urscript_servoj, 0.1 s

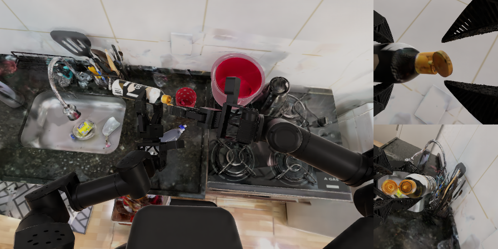R joints -77 -58 85 -123 -135 14 -17, 432 48 401, 34 83 -44, 36 -54 -76, 41. L joints -21 37 -63 -124 -9 57 62, 502 137 370, 95 12 28, 30 -50 -81, 59. Camera 153 8 1036, 34 -2 -94, 7 -100 4
servoj([-1.3480, -1.0043, 1.4823, -2.1475, -2.3638, 0.2399, -0.2970]) # right
rq_move(145) # right
servoj([-0.3663, 0.6492, -1.1069, -2.1726, -0.1541, 0.9926, 1.0810]) # left
rq_move(96) # left

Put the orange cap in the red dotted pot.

servoj([-1.3475, -0.9900, 1.4855, -2.1393, -2.3519, 0.2363, -0.3054]) # right
rq_move(255) # right
servoj([-0.3649, 0.6491, -1.1065, -2.1706, -0.1547, 0.9900, 1.0834]) # left
rq_move(207) # left
